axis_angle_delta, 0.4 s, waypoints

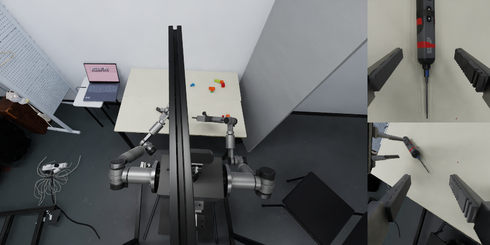R 541 -34 162, 40 68 -61, 35 -73 -58, 44. L 622 220 87, 47 12 -87, 80 -49 36, 60. Camera -159 28 1338, 48 2 -87, 5 -100 0

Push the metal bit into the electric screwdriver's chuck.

done
